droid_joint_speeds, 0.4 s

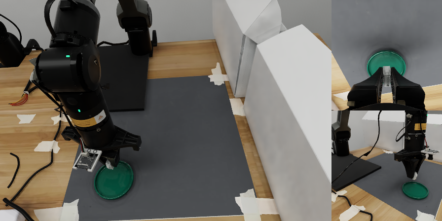R joints -2 122 -96 0 63 9, 445 -21 59, 9 -2 -100, 20 98 0, 12. Camera 640 124 446, -63 -7 -77, -1 100 -8

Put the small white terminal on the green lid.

[-0.01, 0.20, -0.10, 0.00, -0.09, -0.01, 0.98]
